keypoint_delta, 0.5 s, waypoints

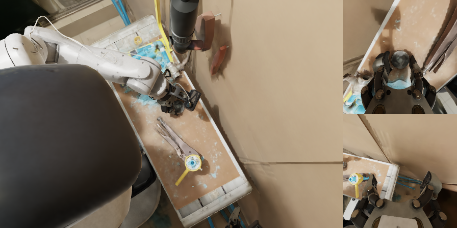R 241 866 -171, 60 57 56, 68 2 -74, 121. L 27 1044 209, 45 87 -21, -43 0 -90, 49. Camera 1070, 0 99 17, 100 0 0

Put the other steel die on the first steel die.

L500500500495500485508500512
